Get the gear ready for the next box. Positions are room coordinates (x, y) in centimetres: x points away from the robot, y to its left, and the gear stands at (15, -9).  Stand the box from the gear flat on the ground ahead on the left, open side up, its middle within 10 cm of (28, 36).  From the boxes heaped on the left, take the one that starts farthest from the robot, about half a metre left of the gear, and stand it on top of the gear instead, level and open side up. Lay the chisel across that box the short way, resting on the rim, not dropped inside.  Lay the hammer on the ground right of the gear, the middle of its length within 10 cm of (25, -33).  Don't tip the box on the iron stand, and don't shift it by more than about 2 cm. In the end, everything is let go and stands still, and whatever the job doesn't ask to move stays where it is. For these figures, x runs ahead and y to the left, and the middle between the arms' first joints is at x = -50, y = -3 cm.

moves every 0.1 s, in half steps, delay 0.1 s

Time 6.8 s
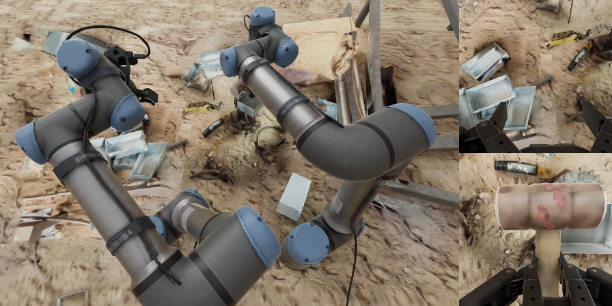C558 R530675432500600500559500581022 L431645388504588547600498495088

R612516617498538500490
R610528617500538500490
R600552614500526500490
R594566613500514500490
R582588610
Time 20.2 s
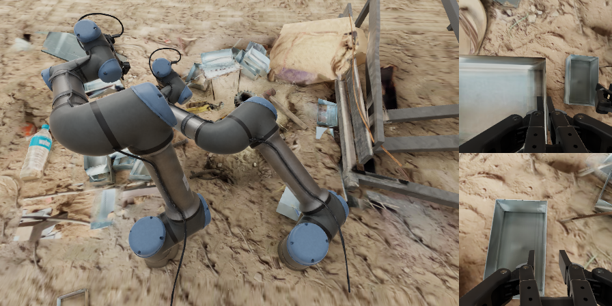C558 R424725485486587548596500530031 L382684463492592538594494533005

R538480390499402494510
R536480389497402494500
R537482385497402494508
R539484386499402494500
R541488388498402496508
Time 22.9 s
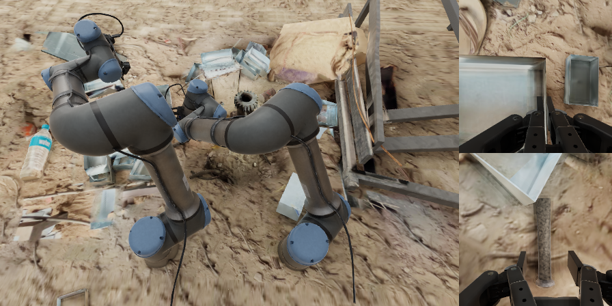C558 R444737416463591482457500590052 L382684463492592538594494533005

R494524495500500500495
R502510498500500500460
R502508498498500498460
R502504498498500498460
R500504500500500498470
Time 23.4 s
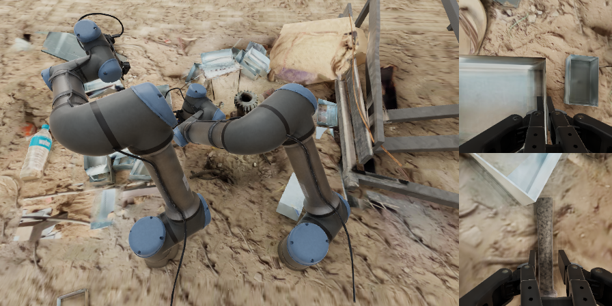C558 R442741415463591482457500590029 L382684463492592538594494533005

R500504500500500500480
R500504500500500500480
R515492506498500500480
R529480515
R548462523
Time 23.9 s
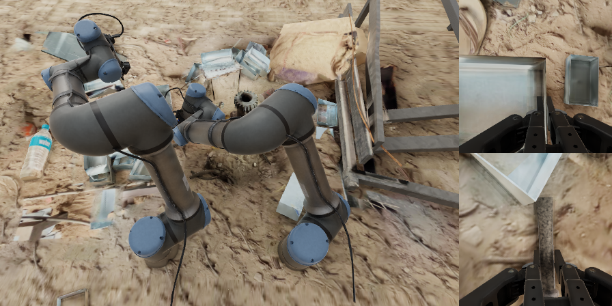C558 R443741415464591482456501590020 L382684463492592538594494533005

R555452526
R560426521
R557406514
R549390507
R545390509
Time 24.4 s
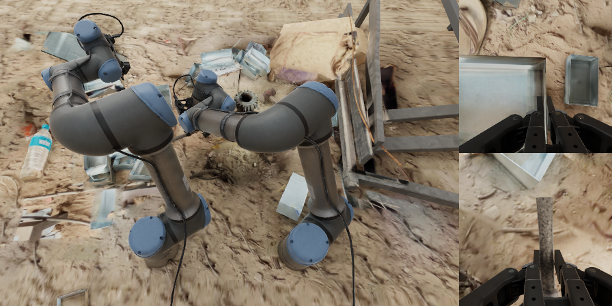C558 R454728419464592482456501590020 L382684463492592538594494533005

R534416506
R526436505
R512472501
R506484503
hold
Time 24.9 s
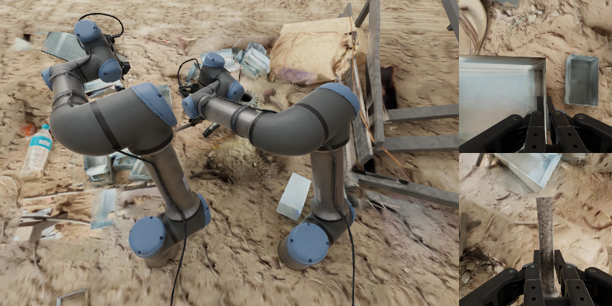C558 R461711420464591482456501590020 L382684463492592538594494533005

hold
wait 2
R520488500500510502490 L522500500
R542474501502522502490 L546498499
R581450499502540502490 L593496496
R603434499502552502490 L619494495500498500495
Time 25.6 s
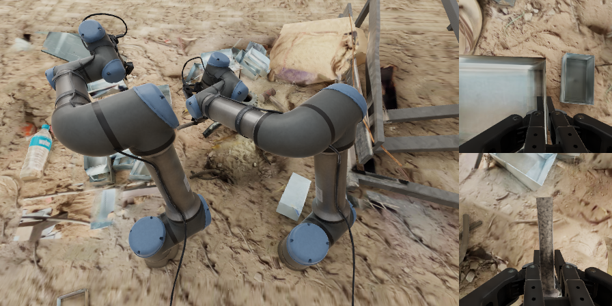C558 R464709420462591484461500592020 L385684463492592538594494533005

R627428500502562504490 L647494496
R633428501501564506490 L651492497
R641438499502564504490 L657492495502498500495
R643444498502562504490 L656492493
R647456496502558504490 L656494493
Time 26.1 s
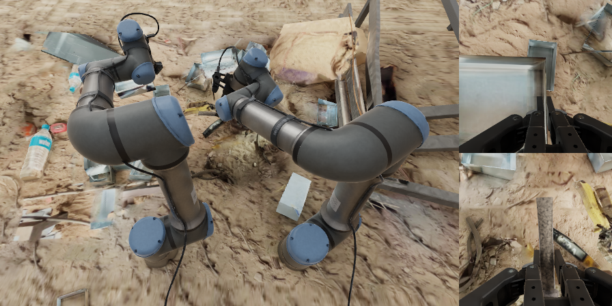C558 R494692420456590506510499599020 L420683462492592538594494534005

R649462496502556504490 L655494495
R651474497502554504490 L655494495500498498495
R652482495502554502490 L655494495
R653488495502552504490 L655492497
R653490495502552504490 L655494497500498500495
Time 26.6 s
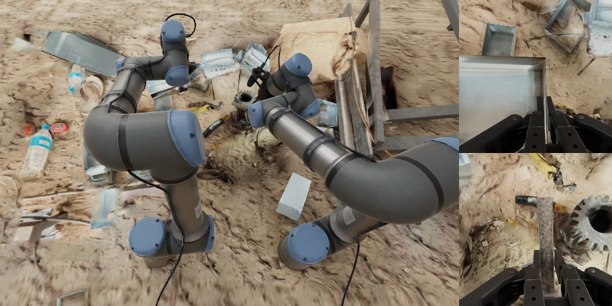C558 R528685419461588525551498586020 L455682461492592538593493535005

R655490495502552504490 L655494497
R653490495502552502490 L655496495
R646490494502550502490 L655496497500498500495
R637492495502546504490 L657494495
R603494495500536502490 L657494497
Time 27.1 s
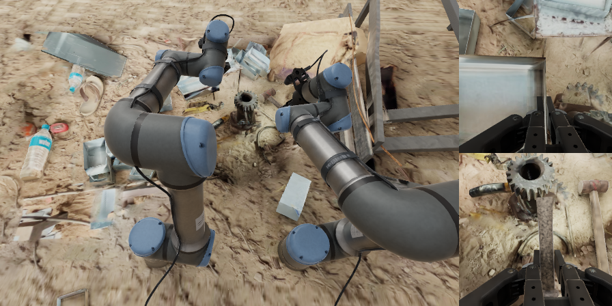C558 R559683418470587539579499562020 L487681460492592538593493536005

R575496496500526502490 L655496495500498500495
R534500498500512500490 L655496497
R516500500 L655496495
L649500496
L641506495500498500495
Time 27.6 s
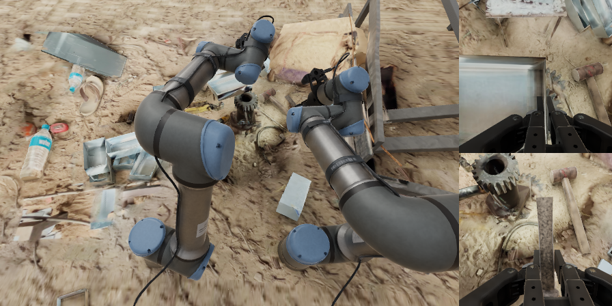C558 R574682418477587544588500547020 L526679460491592538592493538005

L597530499
L559550498
L518554500
L510544499
L500524500
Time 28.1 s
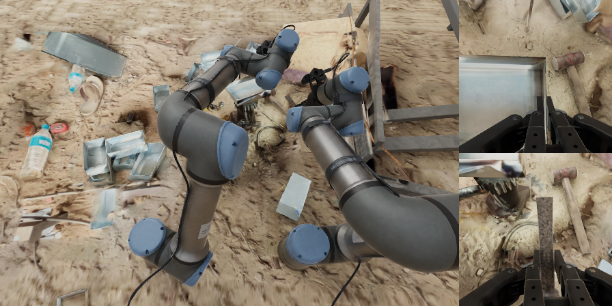C558 R574682418477587544588500547020 L543687459491592538592493538005

L500512500
hold
hold
hold
L498500500500500500530
L498500500500500500530
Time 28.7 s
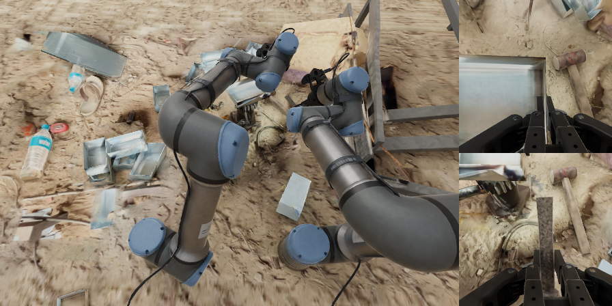C558 R574682418477587544588500547020 L543689459491592538592493538005

L498500500500500500530
L500500500500500500518
L500500500500500500505
hold
hold
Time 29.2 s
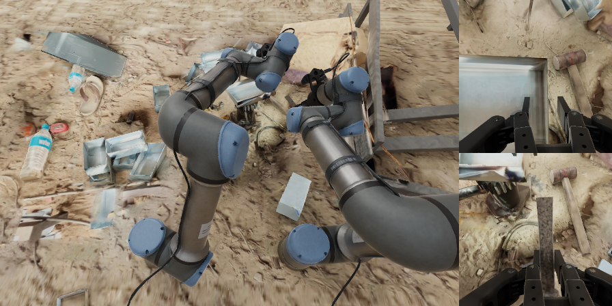C558 R574682418477587544588500547020 L543689459491592538592493538035

L498474500
L498448500
L469414493500502500500
L441402485500504502500
R482488514 L392424472498508502500
R465478528 L369458465496510502500
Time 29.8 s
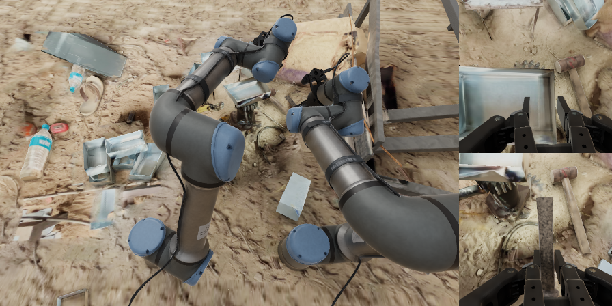C558 R574682418477587544588500547020 L539677458491592538593494537035

R429456557 L349482461496512502500
R412448573 L353480462498512502500
R389450590498504498490 L353480462498512504500
R387464592496508496490 L351480461498512502500
R385488592489518489490 L351482461498512502500
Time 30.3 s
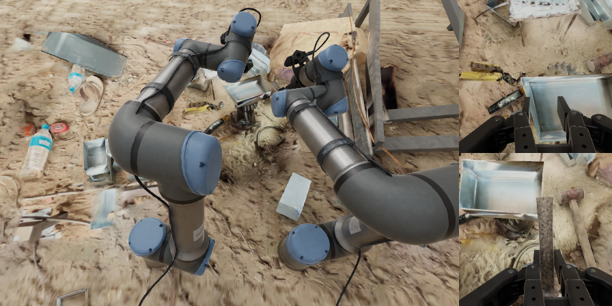C558 R557673432478587544589500545020 L504670449493593536596497528035

R392506589486526482490 L349482461498512502500
R416518569486524482490 L351482461498512504500
R440516550491518487490 L351482461496512504500
R473508523496508496490 L361484463496512502500
R487502511 L369484465498512502500
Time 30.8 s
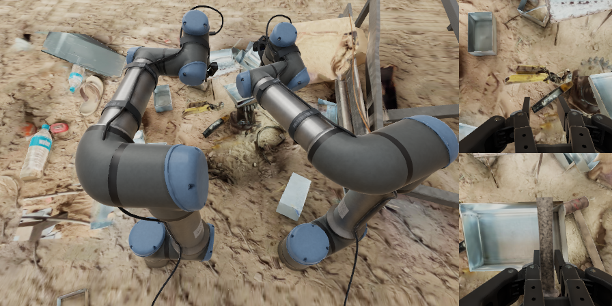C558 R538675448493592539594494532020 L474666441494594535598499520035

L402488473498508500500
L430492480498506502500
L469496491
L486498496
hold
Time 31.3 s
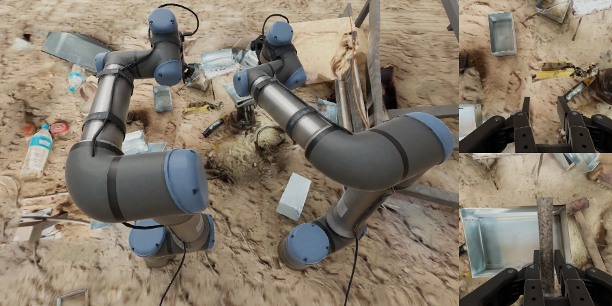C558 R536675449494592539595493531020 L453664436495594533599500514035

hold
R497512508
R492526515500498500490
R492532517
R495530511
R499522506
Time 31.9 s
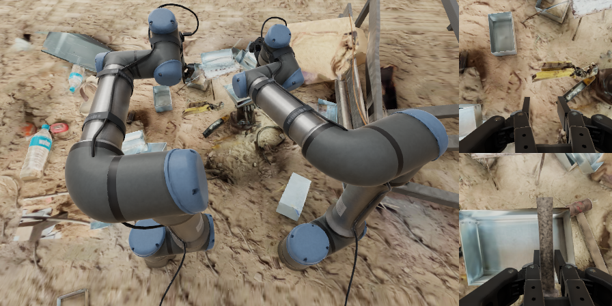C558 R535678451494592539595493532020 L453664436495594533599500514035

R500520502
R500512500
R498508500
hold
hold
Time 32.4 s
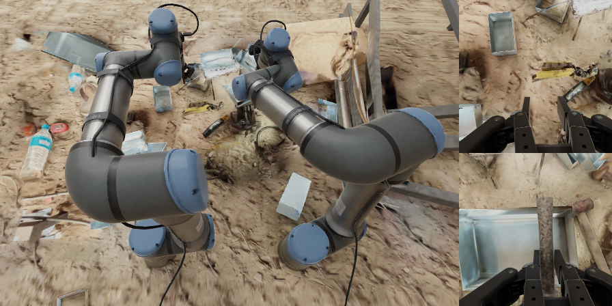C558 R535681451494592539595493532020 L453664436495594533599500514035

hold
hold
hold
R500498500498500500519
R500498500500500500519
R500498500500500500519
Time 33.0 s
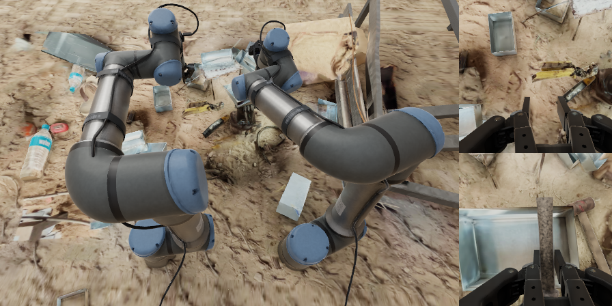C558 R535681452494592538595493532023 L453664436495594533599500514035

R502500500500500500512
R502478500
R502458500
R505430489
R510416479
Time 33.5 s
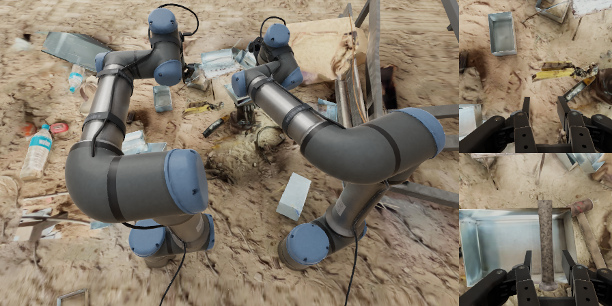C558 R535677452494592538595493532039 L453664436495594533599500514035

R519410460
R522414448
R522434450
R514450463
R508476483
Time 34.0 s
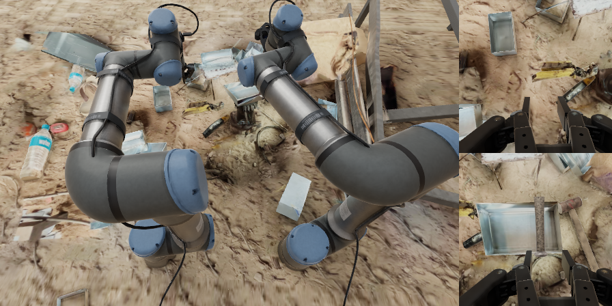C558 R539660443494592538595493532039 L453664436495594533599500514035

R503486492
hold
hold
hold
hold
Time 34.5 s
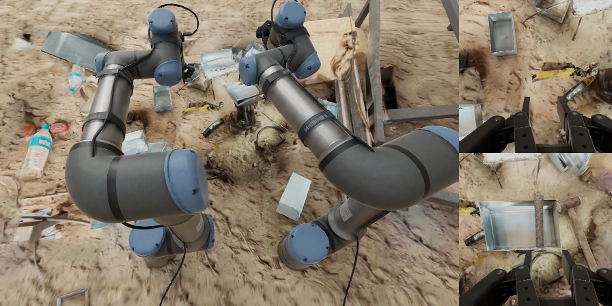C558 R539658441494592538595493532039 L453664436495594533599500514035

hold
hold
hold
hold
hold
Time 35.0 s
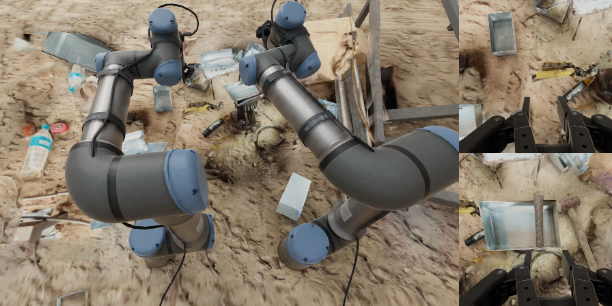C558 R539658441494592538595493532039 L453664436495594533599500514035

hold
hold
hold
hold
hold
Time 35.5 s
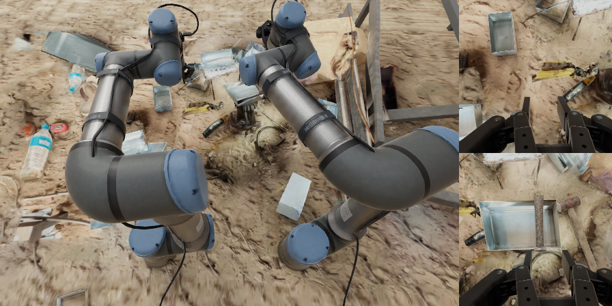C558 R539658441494592538595493532039 L453664436495594533599500514035

done
